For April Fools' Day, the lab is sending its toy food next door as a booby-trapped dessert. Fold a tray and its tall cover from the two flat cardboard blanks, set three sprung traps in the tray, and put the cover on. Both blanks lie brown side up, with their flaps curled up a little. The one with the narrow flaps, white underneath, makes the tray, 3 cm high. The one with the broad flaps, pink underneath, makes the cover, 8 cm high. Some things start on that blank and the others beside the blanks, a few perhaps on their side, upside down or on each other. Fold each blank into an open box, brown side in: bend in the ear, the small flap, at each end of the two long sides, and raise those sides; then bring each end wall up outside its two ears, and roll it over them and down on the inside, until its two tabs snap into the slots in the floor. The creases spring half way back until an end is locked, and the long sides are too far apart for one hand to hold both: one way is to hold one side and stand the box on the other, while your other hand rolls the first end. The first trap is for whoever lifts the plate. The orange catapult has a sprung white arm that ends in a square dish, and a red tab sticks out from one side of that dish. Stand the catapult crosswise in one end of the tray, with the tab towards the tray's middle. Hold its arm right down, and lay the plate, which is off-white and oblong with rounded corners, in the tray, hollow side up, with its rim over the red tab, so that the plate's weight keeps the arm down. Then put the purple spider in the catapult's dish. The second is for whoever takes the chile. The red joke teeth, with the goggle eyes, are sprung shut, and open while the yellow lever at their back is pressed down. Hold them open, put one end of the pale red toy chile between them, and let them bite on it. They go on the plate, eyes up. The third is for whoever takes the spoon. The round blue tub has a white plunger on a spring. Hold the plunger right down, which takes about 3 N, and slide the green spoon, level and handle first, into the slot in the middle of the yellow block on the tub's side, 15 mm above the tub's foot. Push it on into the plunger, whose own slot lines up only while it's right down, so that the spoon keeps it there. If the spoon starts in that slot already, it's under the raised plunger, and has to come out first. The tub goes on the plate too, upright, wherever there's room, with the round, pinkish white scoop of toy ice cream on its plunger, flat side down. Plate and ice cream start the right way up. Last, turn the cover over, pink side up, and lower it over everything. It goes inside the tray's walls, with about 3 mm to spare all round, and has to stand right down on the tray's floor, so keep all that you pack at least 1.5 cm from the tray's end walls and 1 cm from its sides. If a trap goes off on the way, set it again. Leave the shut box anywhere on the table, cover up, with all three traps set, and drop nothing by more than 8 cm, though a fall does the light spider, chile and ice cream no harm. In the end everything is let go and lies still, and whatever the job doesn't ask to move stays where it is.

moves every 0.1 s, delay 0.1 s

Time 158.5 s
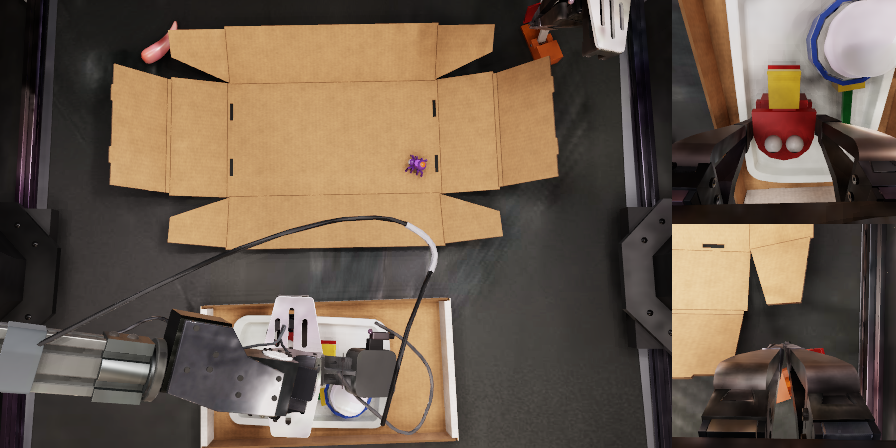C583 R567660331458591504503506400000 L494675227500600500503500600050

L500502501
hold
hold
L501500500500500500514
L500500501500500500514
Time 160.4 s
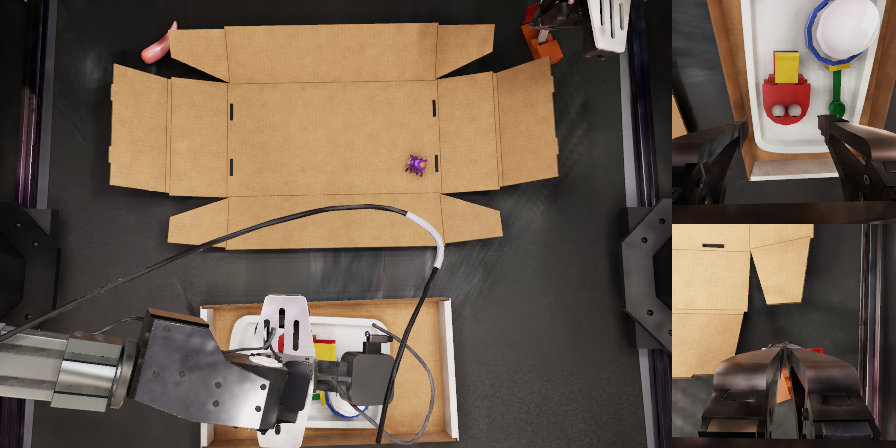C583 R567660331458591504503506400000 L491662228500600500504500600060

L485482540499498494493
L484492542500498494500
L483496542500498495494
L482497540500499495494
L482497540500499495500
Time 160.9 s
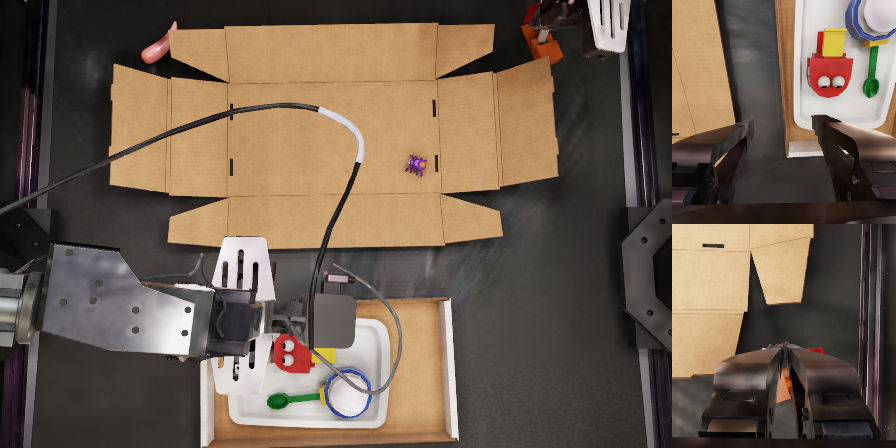C583 R567660331458591504503506400000 L484656243508600500503500600048

L482497541500498495493
L482498541500498495494
L482498540499498495500
L482499540499498495494
L482499539499498495494
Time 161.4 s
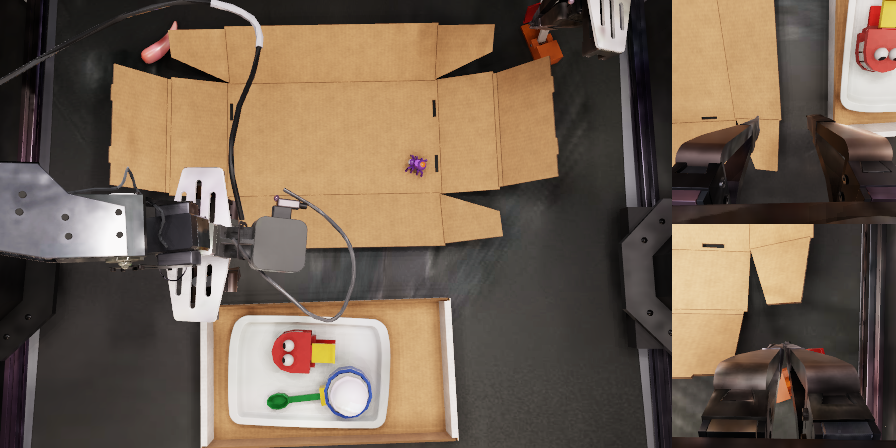C583 R567660331458591504503506400000 L475656260514599500503499600040

L482499539500497495500
L482499539500498495493
L482500539499498495493
L482500540499497495500
L488501526499497497500
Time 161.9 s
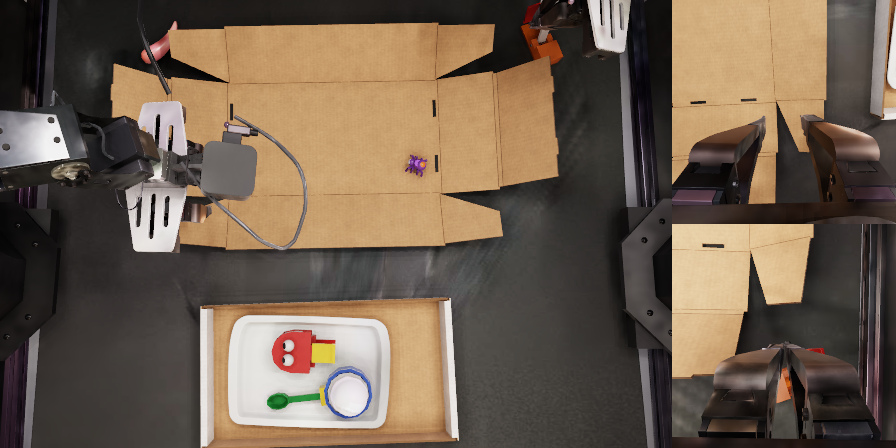C583 R567660331458591504503506400000 L467655277521598500503499600029

L488501525499498497494
L486500528500499497494
L482500537499497496500
L487500526499497497500
L488501526499497497494
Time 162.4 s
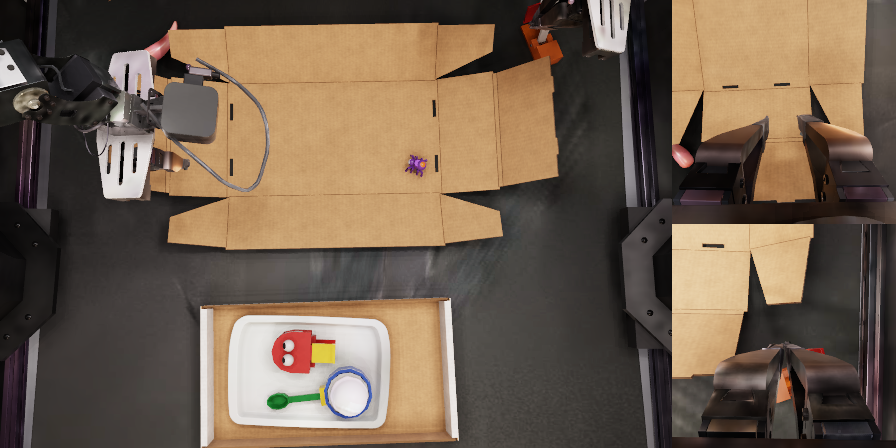C583 R567660331458591504503506400000 L460655290526597501502499600024

L487501528499499496494
L482501537499498496500
L487501527499497497500
L488502526499497497494
L489501529499499497494
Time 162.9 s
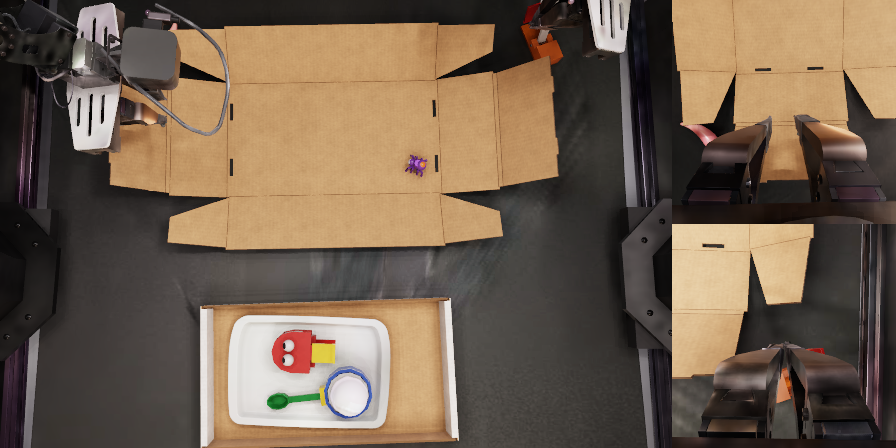C583 R567660331458591504503506400000 L453655301531595501501499600017

L484501538498498496500
L490499529499497497500
L490499529499497496495
L491499530499499496495
L488499534499497496500
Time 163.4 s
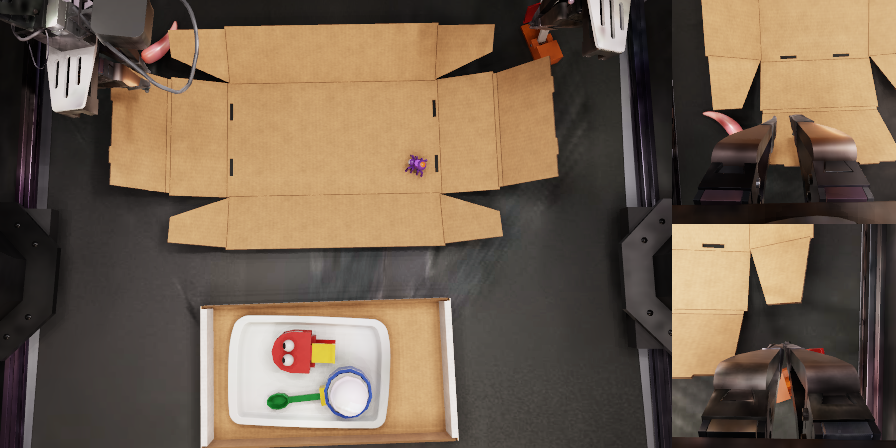C583 R567660331458591504503506400000 L447656312535594500502499600008

L489499530499497496500
L493502523499498496494
L496504519499499497494
L497505516499498497500
L498505514499498497500
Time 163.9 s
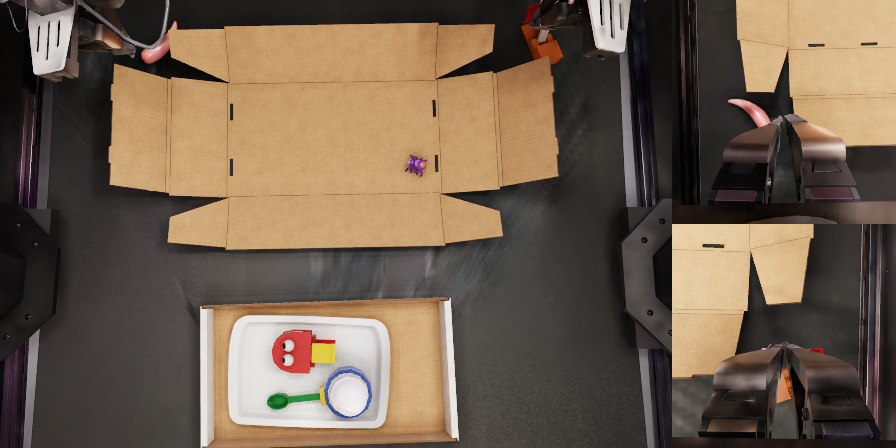C583 R567660331458591504503506400000 L442657322539592500500500600000

L499503513500499497500
L499502512
L499502511
L499503512500498498500
L499502512500498498500
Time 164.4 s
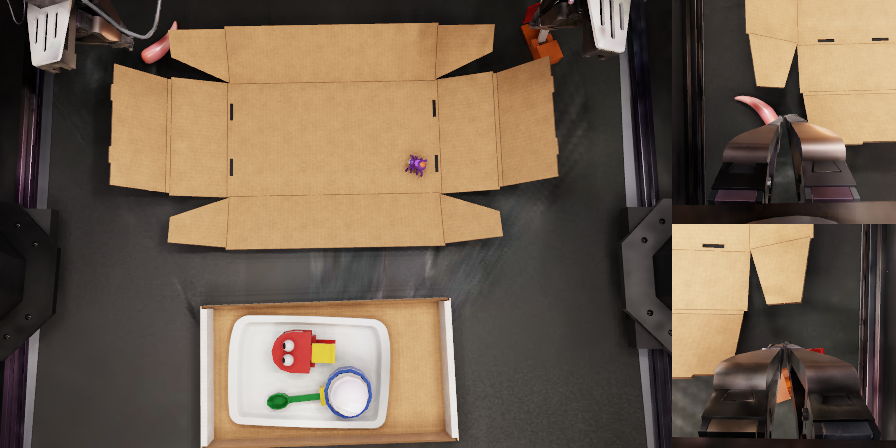C583 R567660331458591504503506400000 L441659325541591500500500600000

L500501509
L501499506
L502498505
L502498505
L502499504
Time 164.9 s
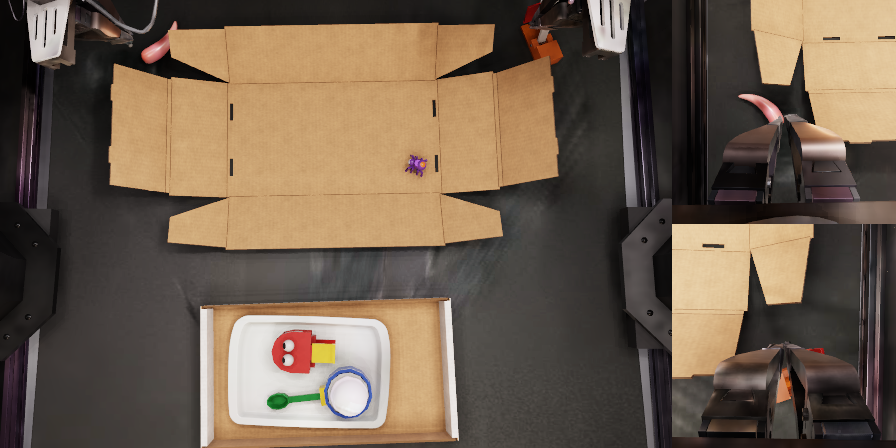C583 R567660331458591504503506400000 L440660327541591500500500600000

L501499504
L500499503
hold
hold
hold
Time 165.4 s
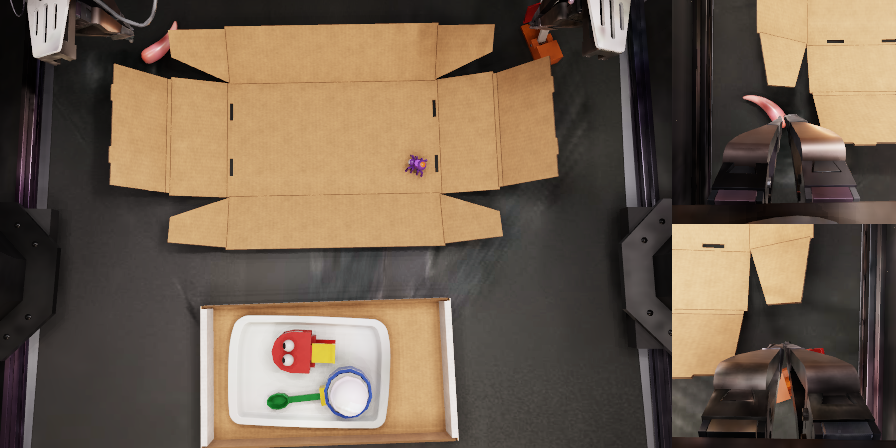C583 R567660331458591504503506400000 L441659328542591501499500600000

hold
R498510499 L503509500
R495518500 L506518500
R492525500 L507525498
R491528497 L508528495
R489528495 L509530492
R489529495 L509530492
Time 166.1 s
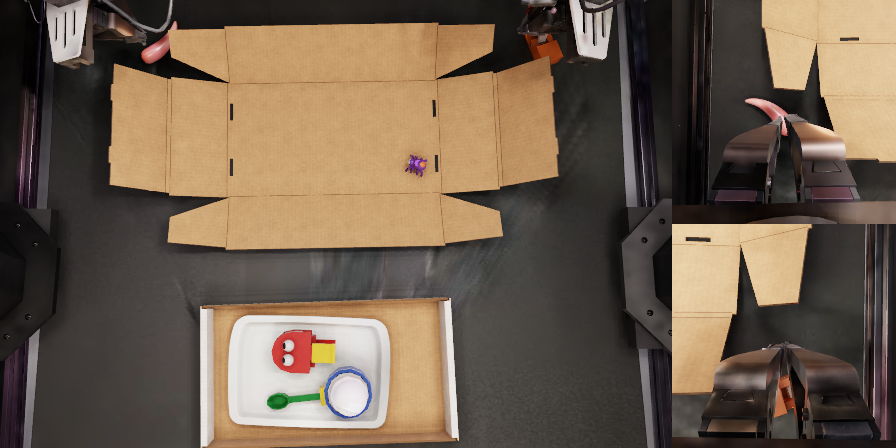C583 R566667332458591505502507400000 L443667330542591502498498600000

R484517494 L514518491
R478504493 L520506489
R476494490 L522495486
R475488490 L522489486
R477484489 L520485487
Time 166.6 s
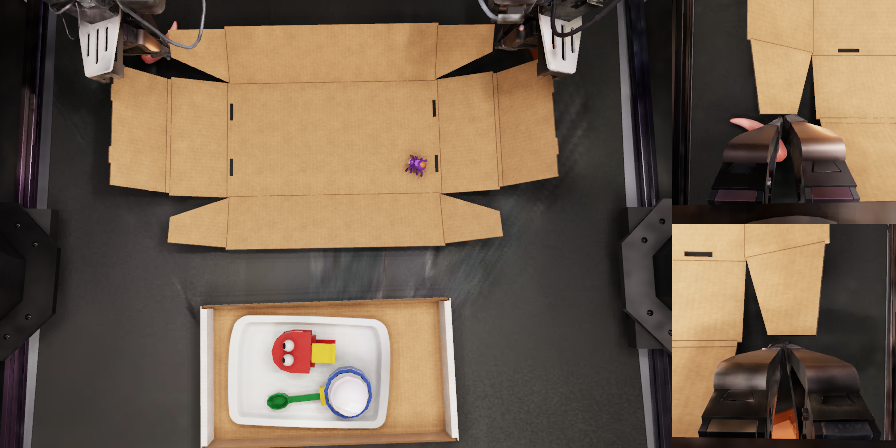C583 R559672330459591504502505400000 L449672327542591501498500600000

R477480489 L520480489
R474479488502498502500 L523480487
R472480489502498502500 L524481488
R472482490 L525483488
R472481491 L525483489
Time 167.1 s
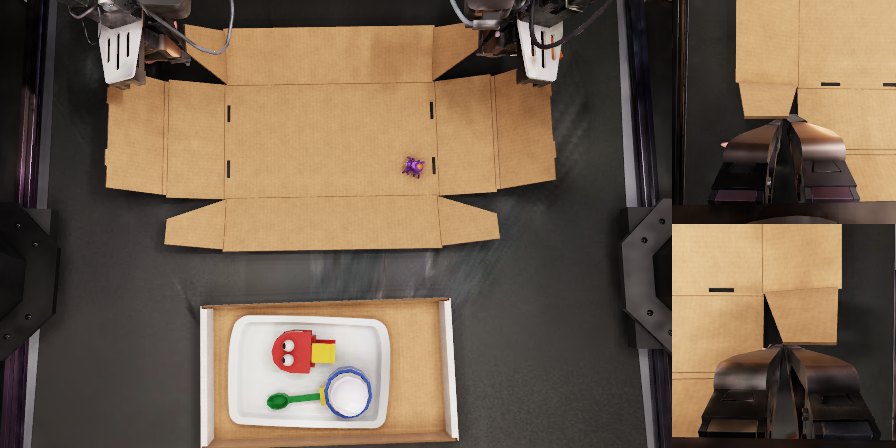C583 R551667325459591503502504400000 L458667323541591500497501600000

R480485494 L517487492
R488488497 L509491495
R504488498 L493490497
R512487498 L485488496
R515488497 L483489496
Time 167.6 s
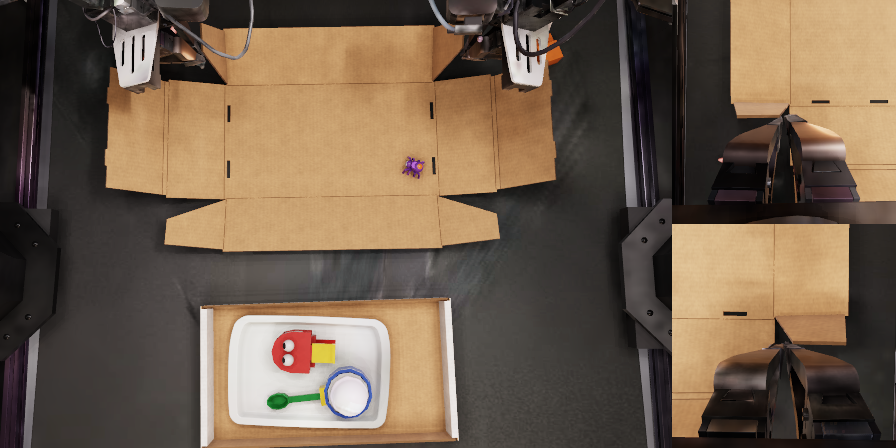C583 R547664323459591503504505400000 L462663321542591500499500600000

R517479498 L482481496
R516468497 L483471494
R510474498 L487476495
R505485500 L493487497
R501493502 L497495499
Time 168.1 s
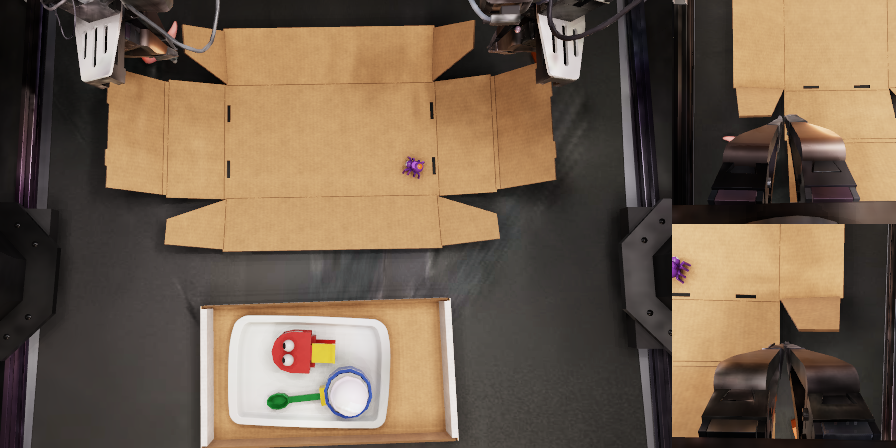C583 R553656321459591503504505400000 L456655319542591500499500600000

R500494502 L499496500
R499495503 L499496500
R499494503 L499497500
R499495502 L499497500
R499496502
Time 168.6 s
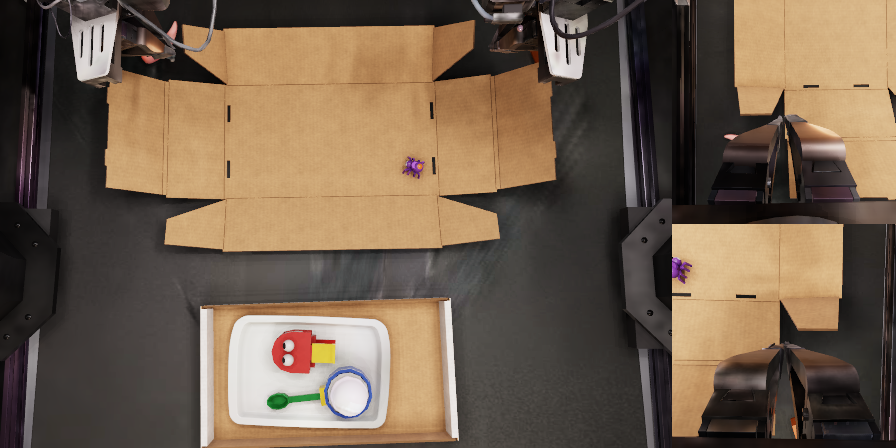C583 R553655321458591503504505400000 L456654319542591501499500600000

hold
hold
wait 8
R502485498 L497504505497495503514
R504471497500500501500 L493506510495490506508
R505467496 L493507513495489507505
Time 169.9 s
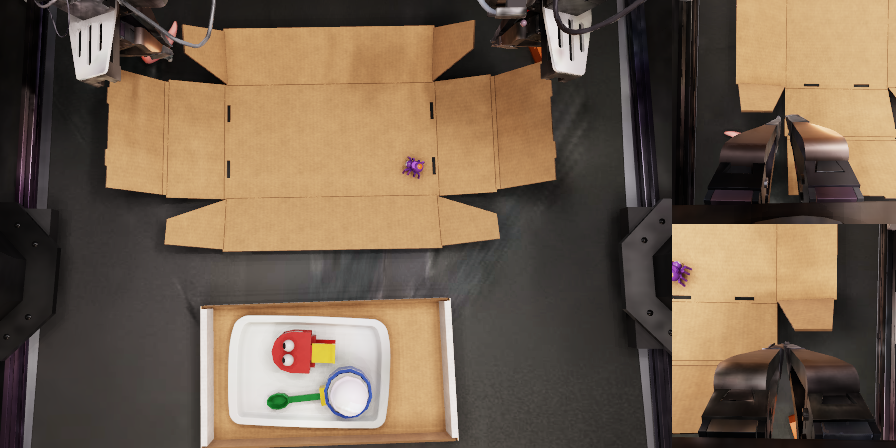C583 R553652322458590504503506400000 L455654320540592501495501600006

R502477484500501503500 L494507514496490507500
R499487470499500504500 L495507514496491507500
R497494458498500504500 L494507515496490508500
R495500466498499502500 L496505511497493505500
R495503465498499502500 L496505512498493505509
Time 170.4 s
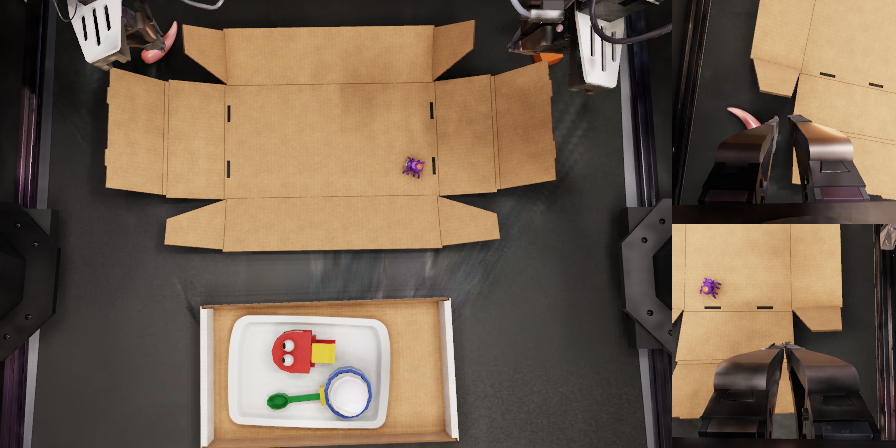C583 R554642314453588506501507400000 L451657324530595499478508597007

R496506461498499502500 L496506513497492506509
R495506454498499503500 L495507514496490507506
R496507464 L496505511497493505500
R496507465498499501500 L496504511498493505506
R497508462498500502500 L497506511497492506505
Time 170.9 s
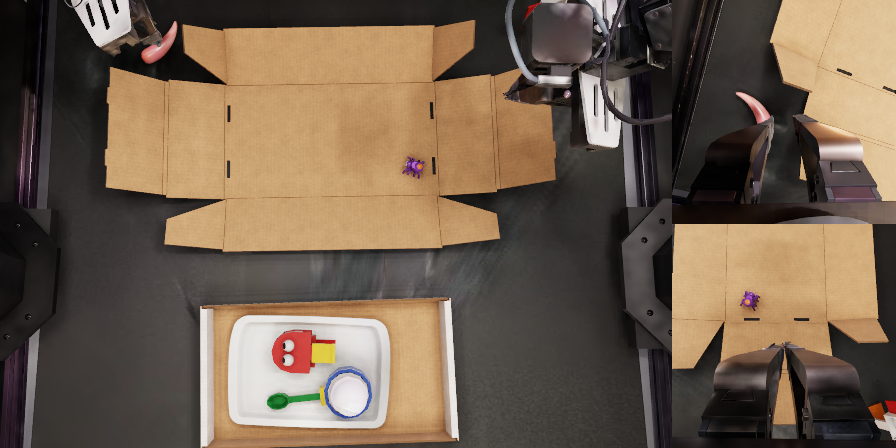C583 R552641299448586505501507400000 L448659328523597497465511593017

R496508454498499502500 L496508513497490507500
R498508466 L497506510498493506500
R498509466499498500500 L498506509498494506506
R498510463498499501500 L498508509497492506506
R496509455499498502500 L498509510497490507500
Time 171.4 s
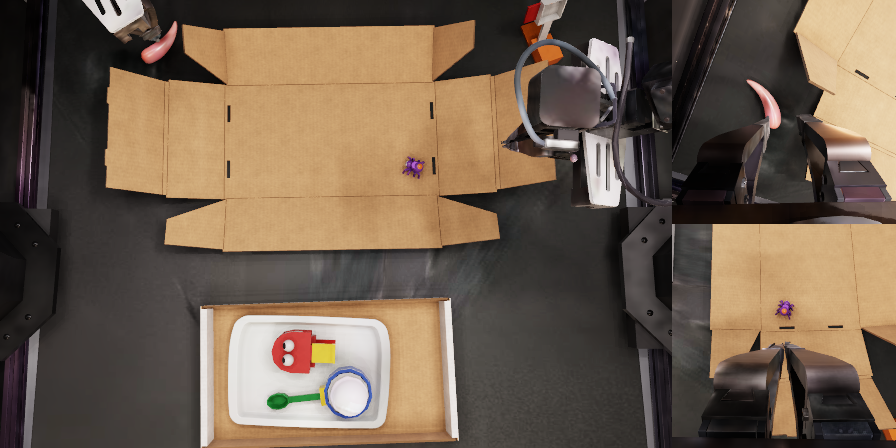C583 R551640285444583505499505400000 L446662331514599495451512587024

R498509467 L498508507498493506500
R498509467499498500500 L499508506499494506506
R499510464499499500500 L501510504499492506506
R497509456499498501500 L501513504498491507500
R498509467 L503509503499494506500
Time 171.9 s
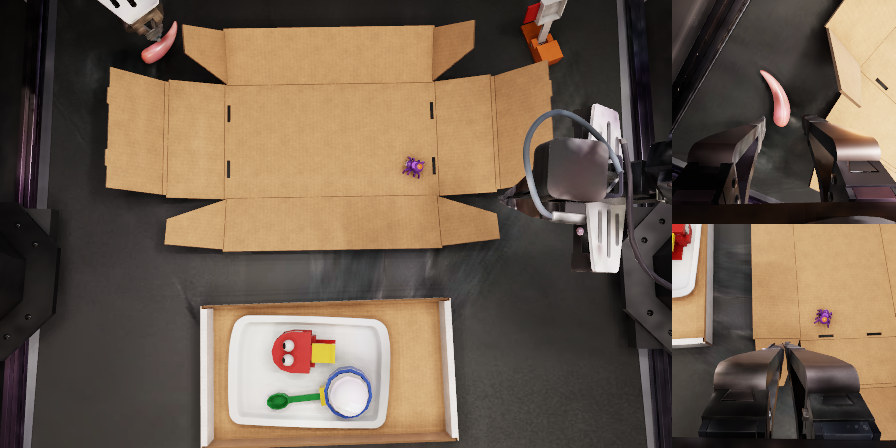C583 R549640269440580504497503400000 L444666333506600492437510577031

R499509468501497500500 L503510502499494506505
R499510465501498500500 L504512501500493507505
R497509457501497501500 L504515500499492508500
R499510468502496500500 L505510500500495505500
R499509469503496500500 L505506500500498503500
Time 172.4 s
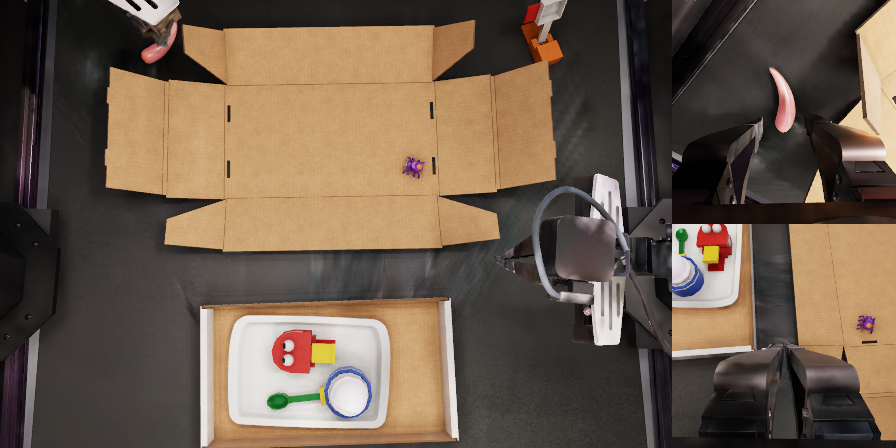C583 R548640253436577502497500400000 L443671333497599489427505568035

R498509467502498500500 L504501502
R497510457502497501500 L504500502
R499511468503496499500 L504500501
R498513470504496500500 L505500501
R497515469504498500500 L504500501
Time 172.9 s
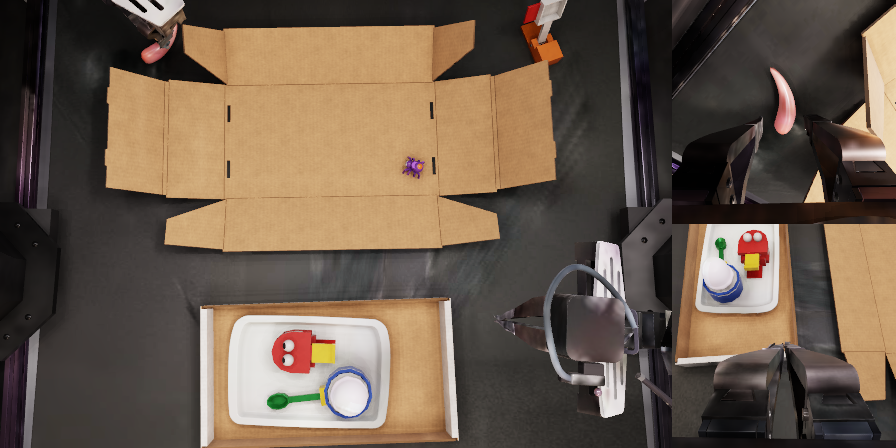C583 R547640239433574501497498400000 L443672334495599489425504567035

R497516463504497501500 L503499501
R497514469504496501500
R496517481504496501500
R496520491504497501500
R497522494504497500500
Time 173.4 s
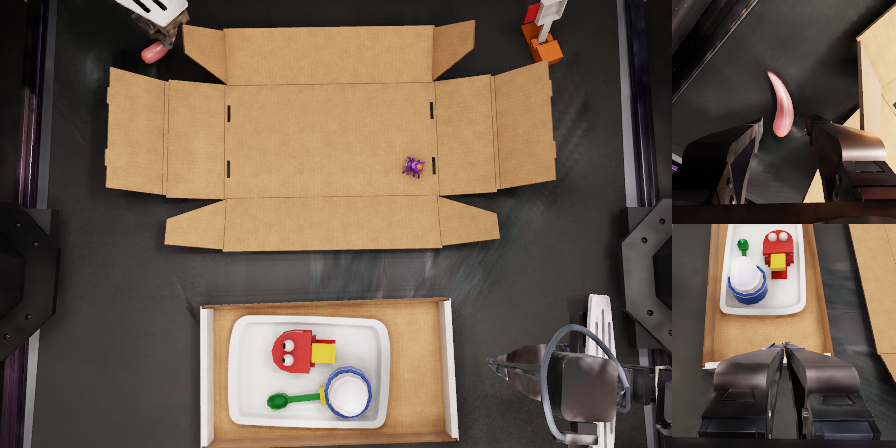C583 R546644228430572501496497400000 L444672334495599489426504567035

R499524496504497499500
R501522497504497498500
R502520497504497498500
R502519498504497498500
R502519498503497498500
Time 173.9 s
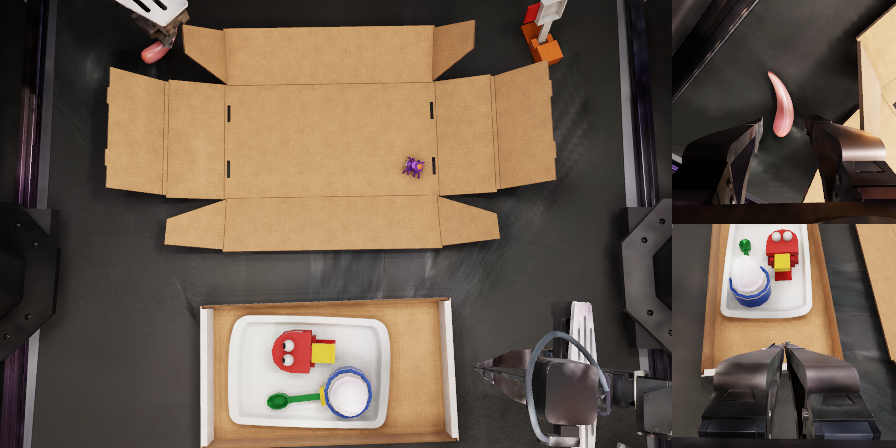C583 R544648226429570501497497400000 L444672334495599489426504567035

R503519498503498498500
R504517499504498498500
R504515500504498498500
R504512500504498498500
R505512501504498497500
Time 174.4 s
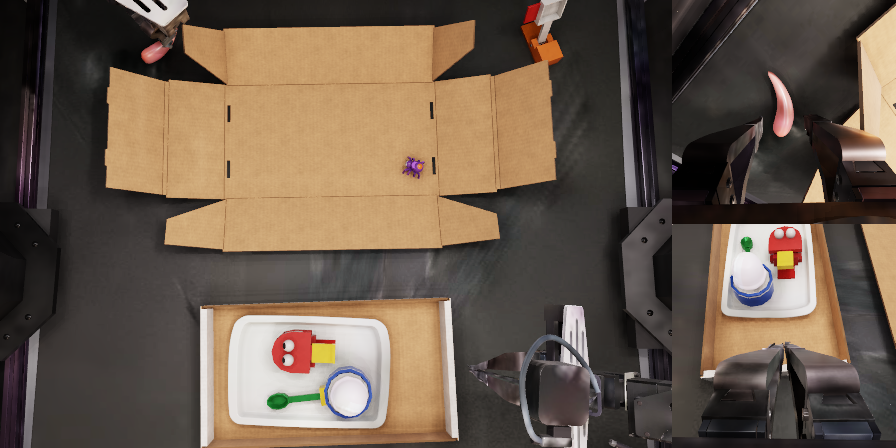C583 R543651225428569500497497400000 L444672334495599489426504567035

R505511501503498497500
R506512501503498497500
R504508501503498498500
R502504500
R501502500
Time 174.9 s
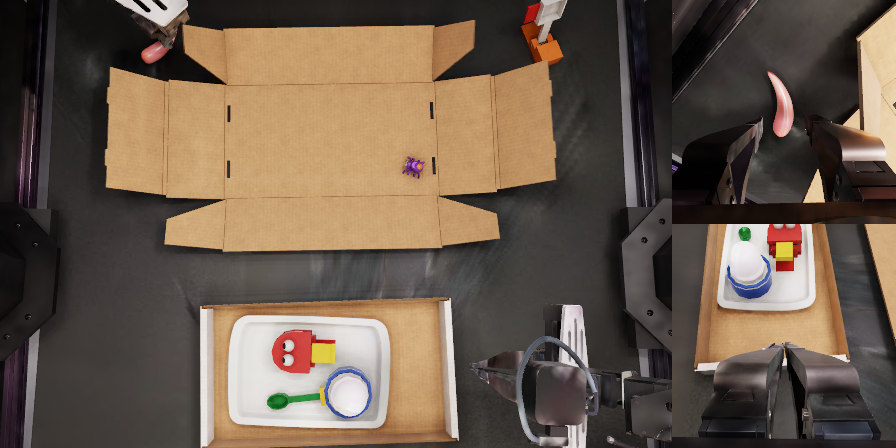C583 R544653226429571501498500400000 L444672334495599489426504567035

R501502501
hold
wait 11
L500506499
L499511499
L499514498
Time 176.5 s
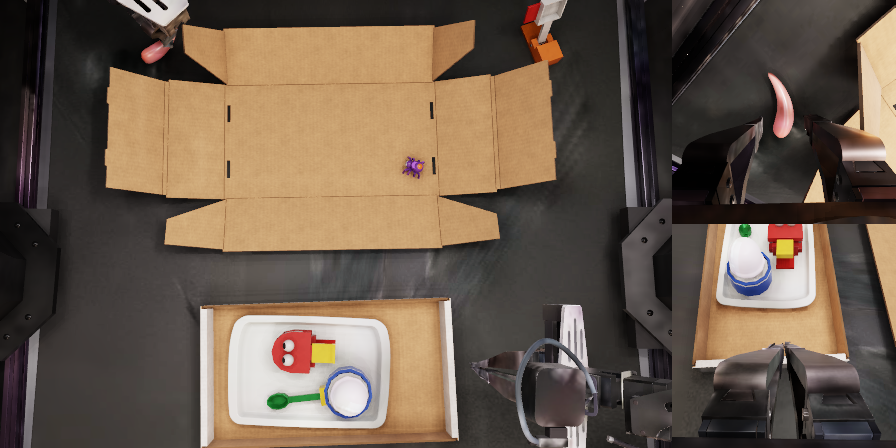C583 R544654226430571501499501400000 L445672334496599490426503567035

L498515496
L497512495
L497511495
L497511495
L496512495
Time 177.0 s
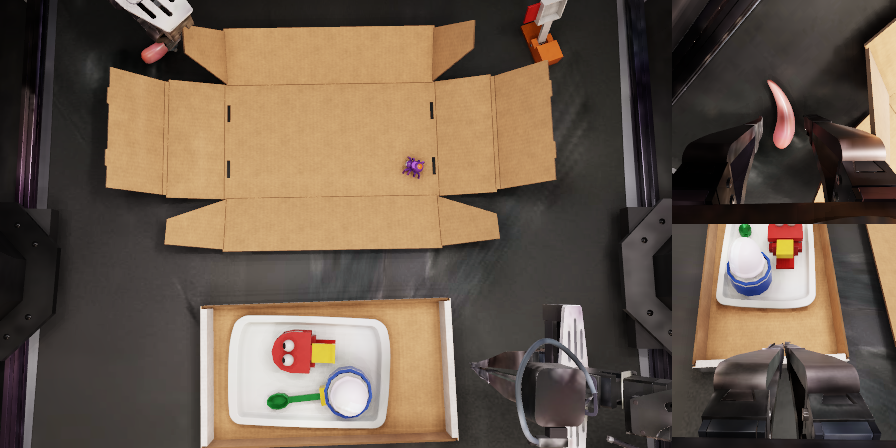C583 R544654226430571501499501400000 L445676334496599491426503567035

L497512495
L498509496
L497507496
L497504496
L497504496
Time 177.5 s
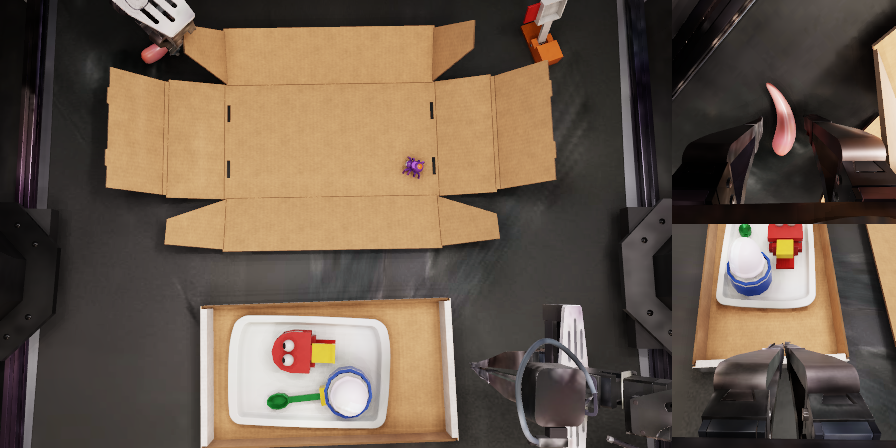C583 R544654226430571501499501400000 L445678334496599491426503567035

L497504496
L498503496
L499501498
L499501499
hold
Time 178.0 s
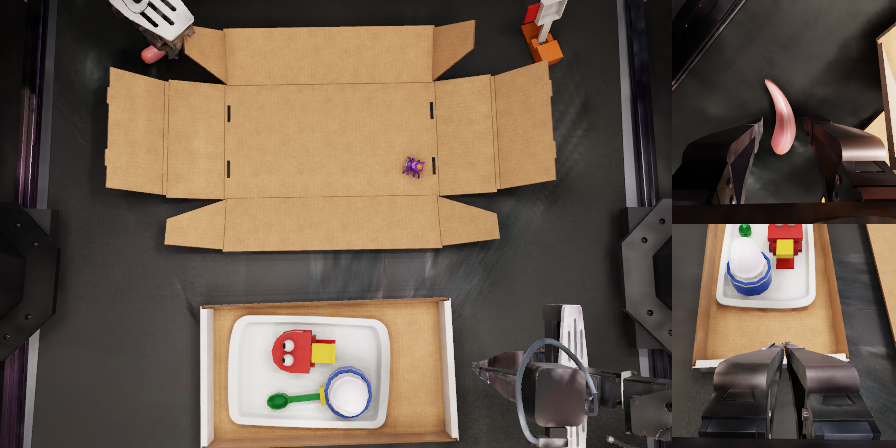C583 R544654226430571501499501400000 L444679333495599490426503567035

hold
L500500500500500499465
L499500500500500500465
L500500500500500500479
L500500500500500500483
L500500499500501500483
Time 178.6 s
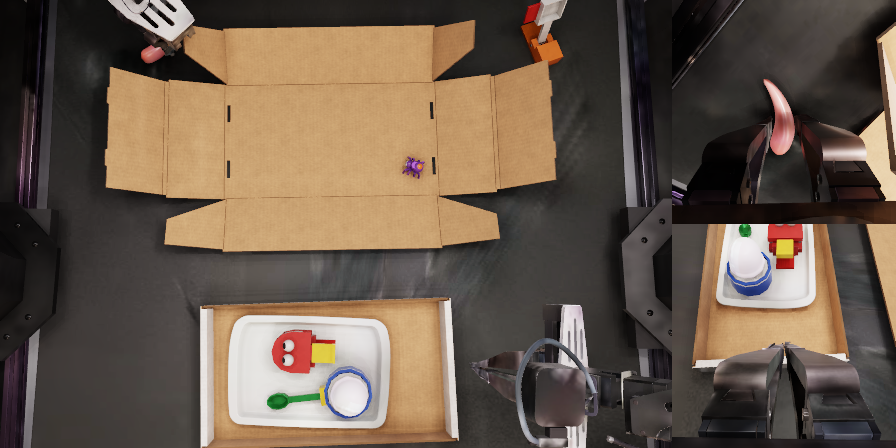C583 R544654226430571501499501400000 L444679333495599490426504567018

L499500500500500500483
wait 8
L500484501500503499490
L500469501500506499490
L501464502501506498490
L503457505503510497490
L504454504503514496490
L505456504503514496490
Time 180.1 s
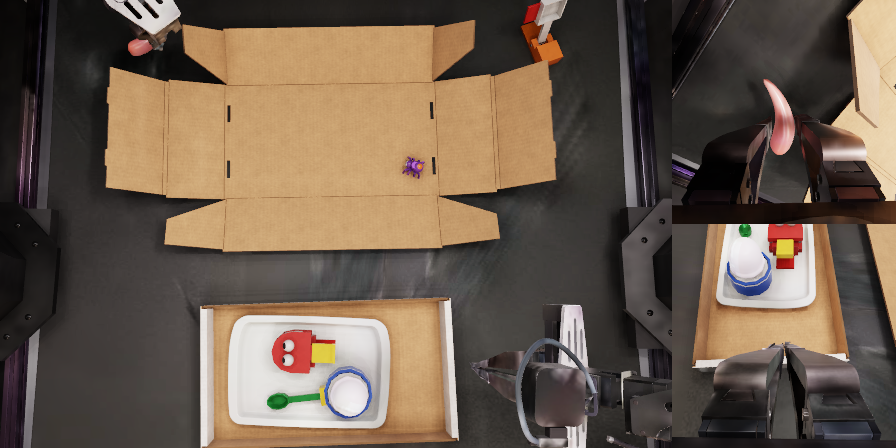C583 R544654226430571501499501400000 L443670332495599488434505575018

L507460494503516496490
L509462485503519495490
L513470473503521495490
L512480464502521496490
L510489470501515497490
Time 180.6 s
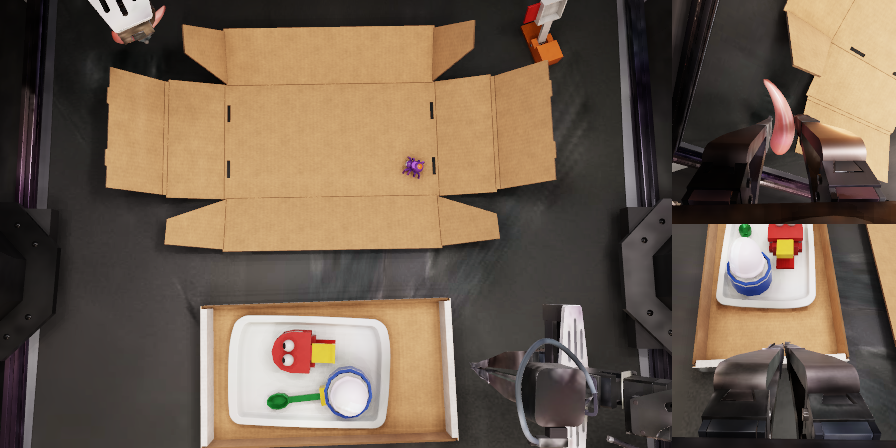C583 R544654226430571501499501400000 L446655326498600492458506590018

L510492470501514497490
L510496466501515498490
L511497464502515497490
L511498462502515497490
L511498462502516497490
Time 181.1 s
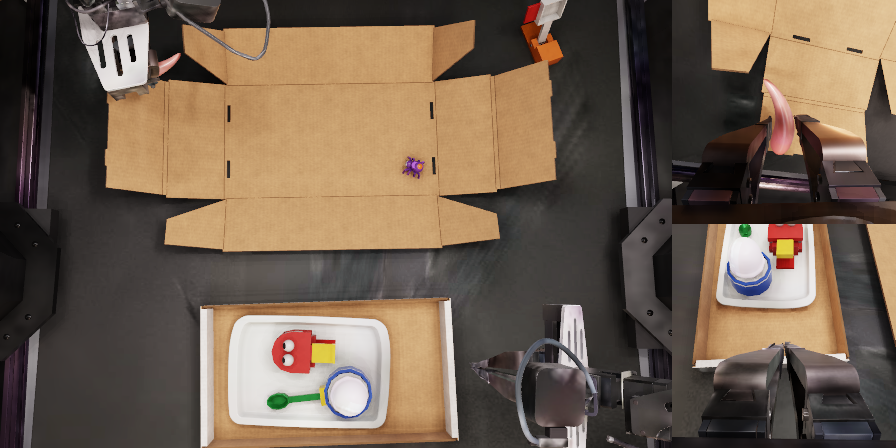C583 R544654226430571501499501400000 L450653311499600494480506598018

L511499464501515498490
L511499463501515498490
L511499461501516498490
L511498464501515497490
L511500462501516497490
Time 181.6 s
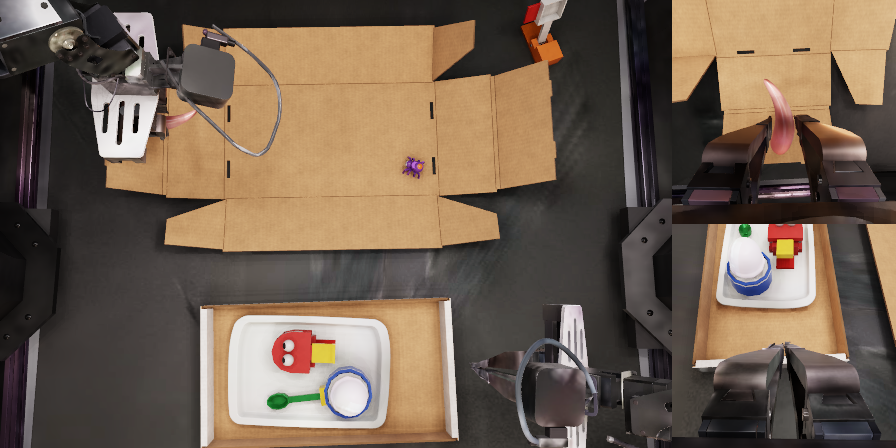C583 R544654226430571501499501400000 L455653295501600496504504600018

L510500462501516497490
L510500463501515498490
L507500476501529498490
L504500490501543498490
L501500499502550498490
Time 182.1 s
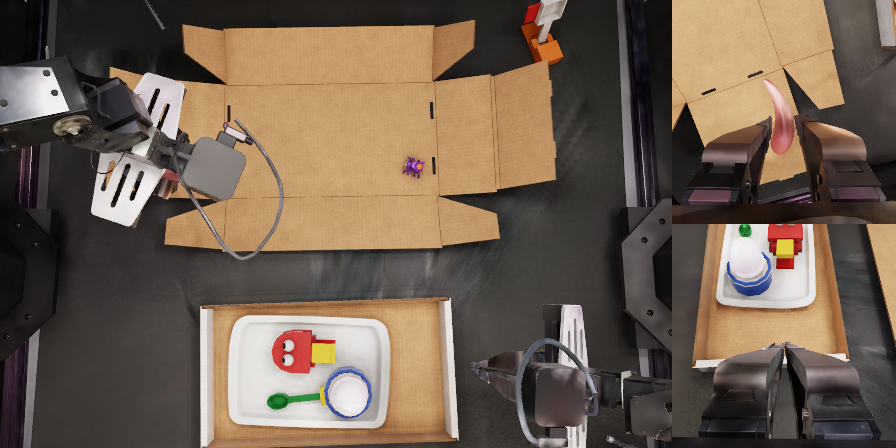C583 R544654226430571501499501400000 L459653281503600497540501592018

L501500501502550498490
L501500501502551498490
L501501501502551499490
R485502500 L501501501502545499490
R470503501 L502500501501540499490
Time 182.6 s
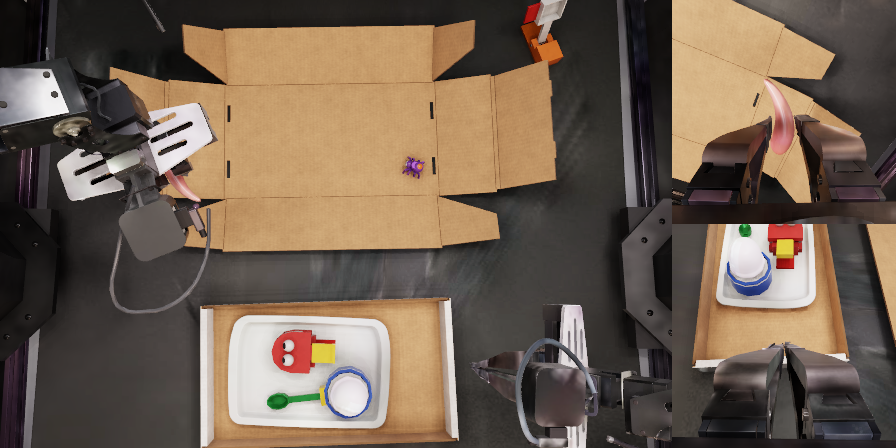C583 R544654225430571501499501400000 L459653280504600497594497533018

R461503502499502500500 L502501501501534499490
R457501502 L502501502501534500490
R455501501 L502500502501535499490
R457501501 L503500502501533499490
R457500501 L503500501501533499490
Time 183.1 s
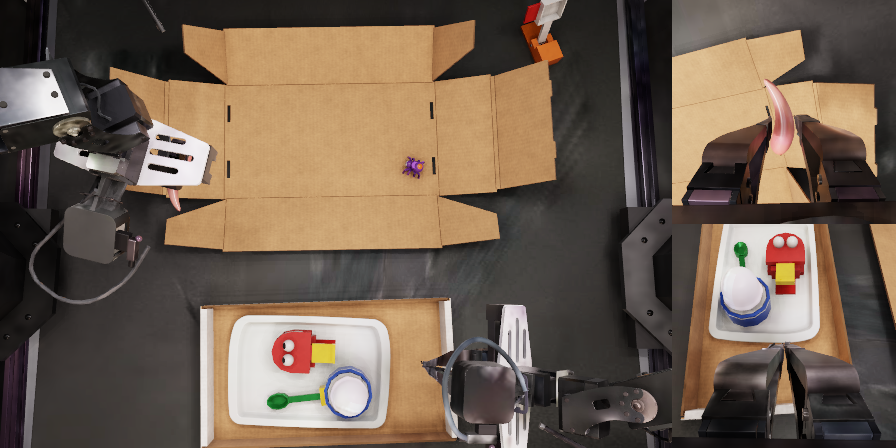C583 R529656226430572502498501400000 L459653280504600497596495474018

R456500501500501501500 L503500501501535499490
R457500502 L504500501501533499490
R458505502 L507500486501526499490
R459509502 L511500472502519499490
R463510503499502502500 L511501466502515499490
